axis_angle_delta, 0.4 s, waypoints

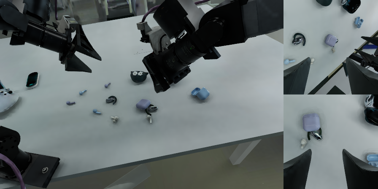R 271 29 115, 39 53 -75, 80 -60 0, 55. L 295 258 169, 47 -58 -66, 9 -72 69, 62. Camera -85 -7 427, 68 21 -70, 19 -98 -10

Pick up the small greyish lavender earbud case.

right position: -1.0 4.4 -1.3; rotation: -0.43 0.27 0.86 8.1; gripper: 7.4
left position: -0.2 0.5 -0.2; rotation: 0.64 -0.15 0.75 1.2; gripper: 6.2
